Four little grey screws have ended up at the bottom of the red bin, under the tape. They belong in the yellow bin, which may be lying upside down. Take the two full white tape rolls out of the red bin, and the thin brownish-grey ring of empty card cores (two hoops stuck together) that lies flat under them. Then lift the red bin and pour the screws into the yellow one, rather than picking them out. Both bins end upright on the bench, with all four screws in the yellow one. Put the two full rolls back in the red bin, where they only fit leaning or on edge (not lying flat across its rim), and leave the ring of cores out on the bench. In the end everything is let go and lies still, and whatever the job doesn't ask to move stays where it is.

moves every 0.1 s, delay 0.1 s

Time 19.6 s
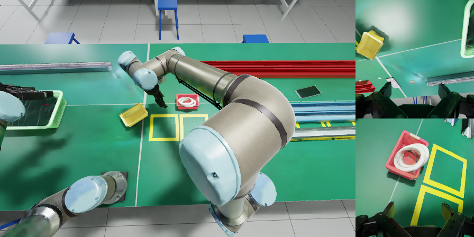C568 R489666345539590482527470408087 L367611328520581555404506527087

R579502513479527517500
R565498509484523516500
R548496506489519513500
R529497504494512509500
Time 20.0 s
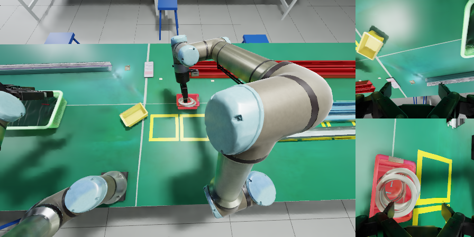C568 R517667350510587451506451413087 L367611328520581555404506527087

R512498502497506504500
R503500500
hold
hold
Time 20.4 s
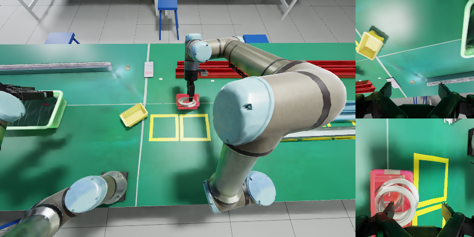C568 R522667350501585447502447415087 L367611328520581555404506527087

hold
R500505497499500500479
R500510494498500500479
R500515491498500500481
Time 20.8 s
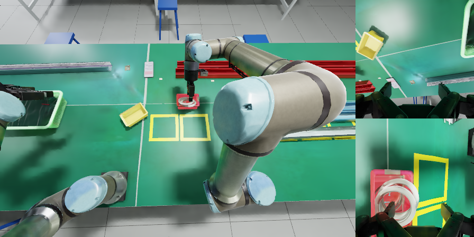C568 R522667350501585447502447415077 L367611328520581555404506527087

R500516491498501500500
R499514492
R499514491
R500515491
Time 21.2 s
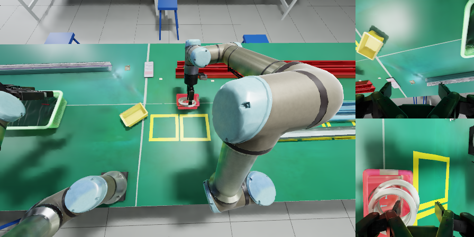C568 R522671348501584446501446416066 L367611328520581555404506527087

R500516489
R500511492499500500460
R499508494499500500460
R499504498499500500460
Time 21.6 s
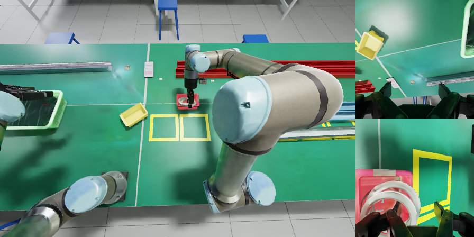C568 R522676344501584445501445416056 L367611328520581555404506527087

R499503498499500500460
R499501499500500500468
R499501499500500500478
R500501500500500500485
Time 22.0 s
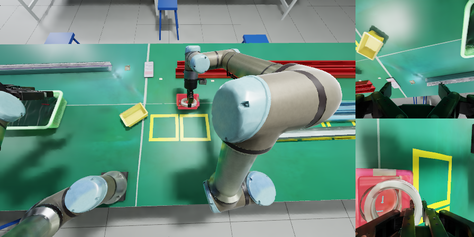C568 R522677344501583445501445417016 L367611328520581555404506527087

R500501499500500500485
R500491499500500500485
R500481499
R500466500
R499458501
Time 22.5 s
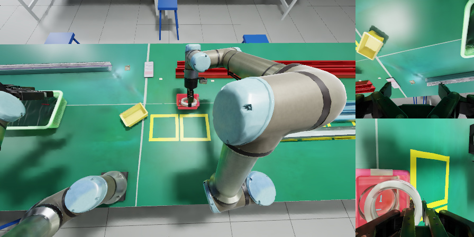C568 R522673344501583445501445417015 L367611328520581555404506527087

R499453501
R500453501
R500470501
R500487501
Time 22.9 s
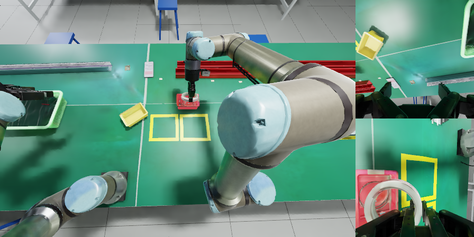C568 R522658344501583445501445417015 L367611328520581555404506527087

hold
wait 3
R517498521500505500490
R559494566500517500490
R605491601500529500490
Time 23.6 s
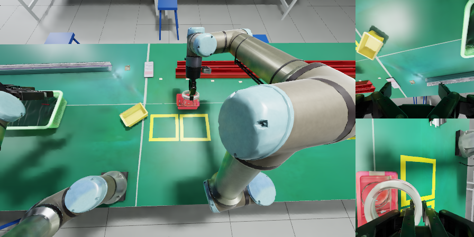C568 R526655348499584445498445416015 L367611328520581555404506527087

R582494574500522500490
R562498545499515500490
R523500515499505500490
R520500513500504500490
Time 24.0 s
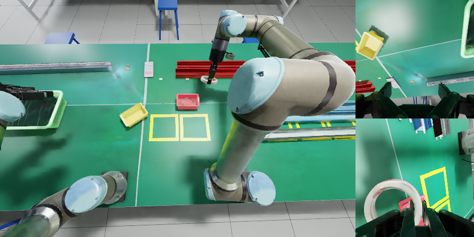C568 R553653372485583447477445420015 L367611328520581555404506527087

hold
hold
hold
hold
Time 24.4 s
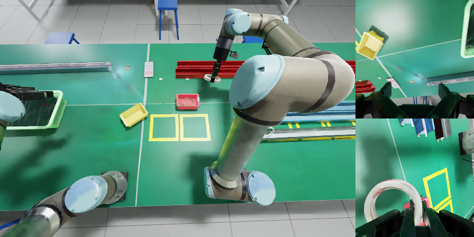C568 R555654374484583447476445420015 L367611328521581555404506527087

L502501502500502500500
L506503508499505502500
L512506517499511505500
L520509527498517508500
L528513536498523510500
L538517543497529512500
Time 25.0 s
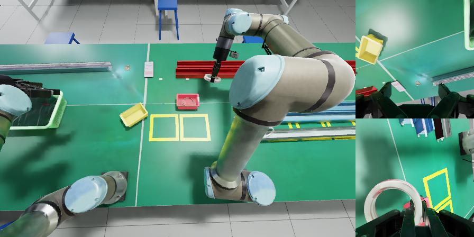C568 R555654374484584447476445420015 L372614335523583551409500541087

L547521547497534513500
L557524550497538515500
L568528551497542516500
L578532550498546517500
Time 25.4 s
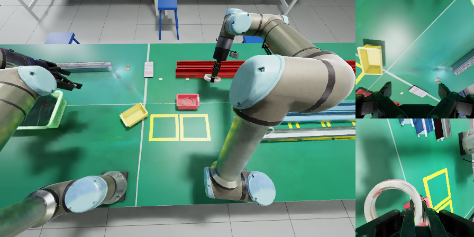C568 R555654374484584447476445420015 L389621352527589537436489576087

L588536547498549517500
L597538542499551516500
L605541534499552516500
L611543525499553516500
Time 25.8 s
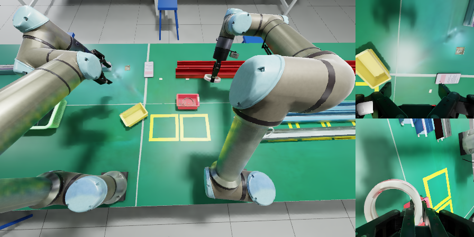C568 R555654374484584447476445420015 L421634368525595518494483598087

L614545516499554516500
L614545506499553515500
L612545497499552513500
L608544487500550512500
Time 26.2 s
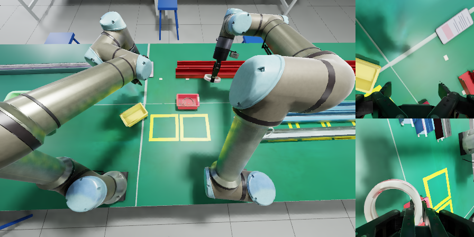C568 R555654374484584447476445420015 L462650373513599504559489580087

L601543481499547511500
L591540475499543511500
L581536474499538510500
L568531473500533508500
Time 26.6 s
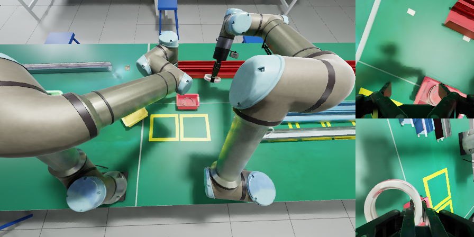C568 R555654374484584447476445420015 L498665366500600499594501534087

L555526476500527506500
L540519481499520505500
L525512488499512503500
L510505495500505502500
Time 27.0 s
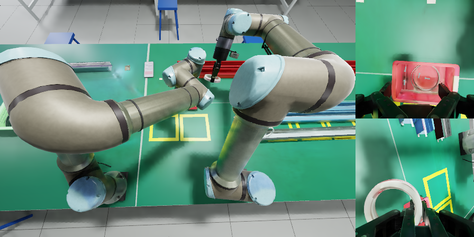C568 R555654374484584447476445420015 L517674358492600500600508503087

L502502498
hold
hold
hold
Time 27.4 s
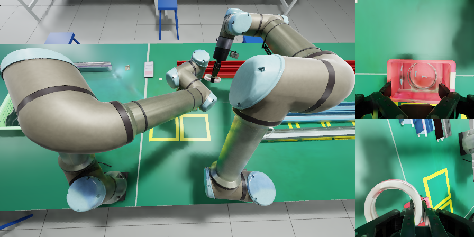C568 R555654374484584447476445420015 L518675357491600500600509500087

hold
L498506500500497500460
L496511500500493500460
L494516500500490500460
L493516500500490500460
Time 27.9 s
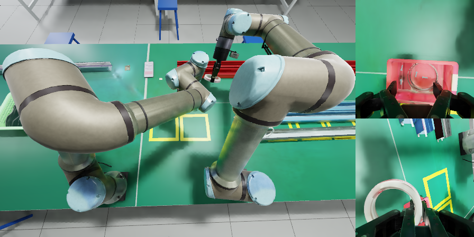C568 R555654374484584447476445420015 L517677357491600500599509505063

L494515499500492500464
L494514499499495500476
L494515499499498500490
L492516500
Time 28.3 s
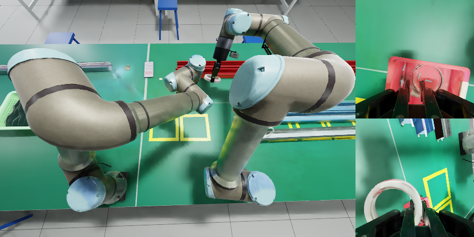C568 R555654374484584447476445420015 L515682357491600499599509514020

L492515499
L495515500
L498515500
L499513501
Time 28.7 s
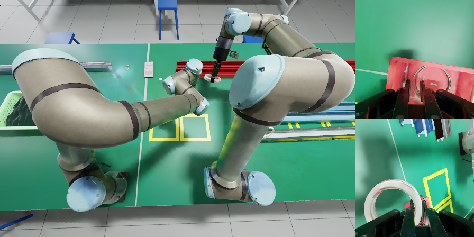C568 R555654374484584447476445420015 L514687357491600499599509514020

L499509500
L499504500500500500480
L499502500500500500480
L499501500500500500481
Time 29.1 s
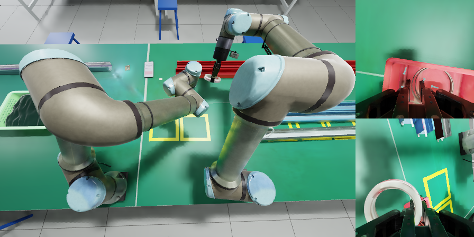C568 R555654374484584447476445420015 L513690357491600499599509514014

L499501500500500500491
L499501500500500500491
L499500500500500500491
L500486500
L500471500
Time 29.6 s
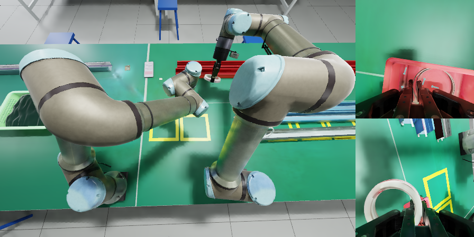C568 R555654374484584447476445420015 L513690357491600499599509514009

L500452501
L500443501
L501460501
L501481501
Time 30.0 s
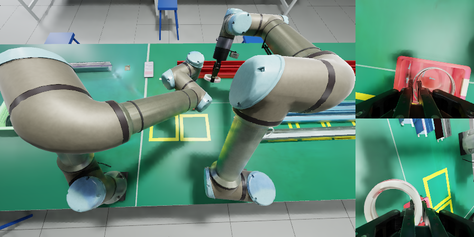C568 R555654374484584447476445420015 L513675356491600498599509514009

hold
hold
L492499497500497500491
L470499487500488500491
L442501473500477500491
